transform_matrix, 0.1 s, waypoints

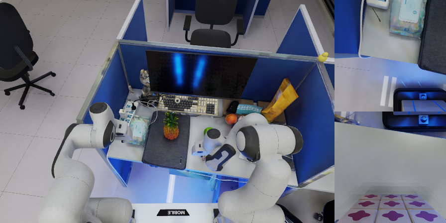R 366 -216 40, -1 -2 -100, 1 100 -2, 57. L 328 300 340, -1 2 -100, -3 -100 -2, 78. Camera -140 17 1261, 57 1 -82, -1 -100 -2
right matrix: -1.000 0.009 -0.014 0.366 0.010 1.000 -0.017 -0.216 0.014 -0.017 -1.000 0.040; gripper: 0.057
left matrix: 1.000 -0.026 -0.008 0.328 -0.026 -1.000 0.015 0.300 -0.008 -0.015 -1.000 0.340; gripper: 0.078

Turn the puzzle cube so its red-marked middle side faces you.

right matrix: -1.000 0.027 -0.002 0.365 0.027 1.000 -0.002 -0.211 0.002 -0.002 -1.000 0.030; gripper: 0.017
